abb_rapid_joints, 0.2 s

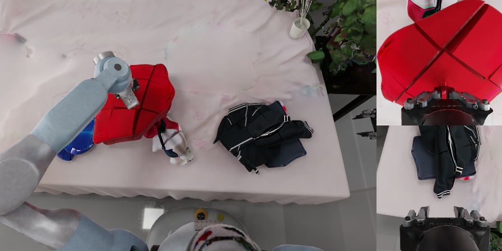R joints -59 -39 23 85 38 24 -69, 439 -507 340, 25 7 -96, 93 27 27, 49. L joints 91 53 -60 -91 -15 -23 58, 564 300 280, 32 8 -94, -52 85 -10, 10. Camera 122 59 1127, 35 1 -94, 4 -100 0
T_ROB_R: MoveAbsJ [-59.3,-39.3,23.5,84.9,38.5,24.3,-69.3], vmax, fine, tool0;
T_ROB_R: g_MoveTo 48.9;
T_ROB_L: MoveAbsJ [91.0,52.9,-59.7,-91.3,-14.6,-23.0,57.7], vmax, fine, tool0;
T_ROB_L: g_MoveTo 9.7;

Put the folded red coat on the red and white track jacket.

T_ROB_R: g_MoveTo 50.4;
T_ROB_L: MoveAbsJ [93.1,53.9,-59.6,-90.9,-14.7,-22.4,57.2], vmax, fine, tool0;
T_ROB_L: g_MoveTo 0.0;
